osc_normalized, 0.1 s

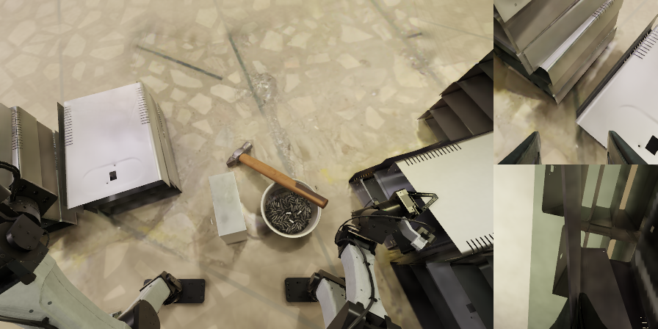R 222 -477 286, 27 -95 19, -13 -23 -96, 3. L 191 436 426, 39 67 -63, 86 -51 -1, 45. Camera 67 -17 881, 40 1 -92, -1 -100 -1

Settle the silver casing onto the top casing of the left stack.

[-0.007, 0.012, 0.036, -0.032, -0.068, 0.013, 1.00, 0.000, 0.000, 0.000, 0.000, 0.000, 0.000, 0.09]
